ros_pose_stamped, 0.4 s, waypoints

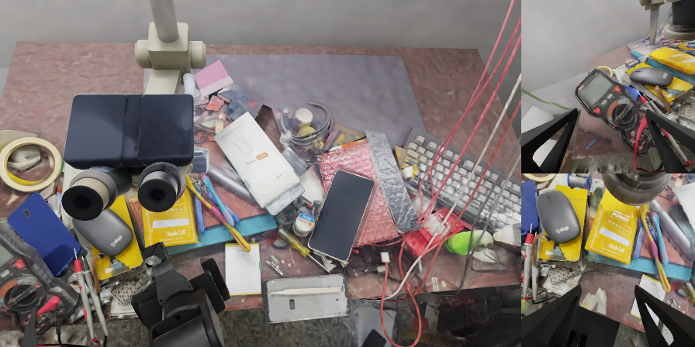R 412 -12 79, 57 15 -80, 36 -93 8, 78. L 378 236 124, 94 1 -33, -11 -94 -33, 99. Camera 353 -79 634, 38 -13 -91, -9 -99 11
right_pose: {position: {x: 0.4121, y: -0.0116, z: 0.0785}, orientation: {x: -0.932, y: -0.184, z: -0.313, w: 0.021}}
right_gripper: {position: 0.0784}
left_pose: {position: {x: 0.3780, y: 0.2365, z: 0.1239}, orientation: {x: -0.803, y: 0.141, z: -0.570, w: 0.105}}
left_gripper: {position: 0.0993}

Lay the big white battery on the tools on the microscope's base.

right_pose: {position: {x: 0.4016, y: -0.1115, z: 0.0672}, orientation: {x: -0.947, y: 0.019, z: -0.320, w: -0.006}}
right_gripper: {position: 0.0844}
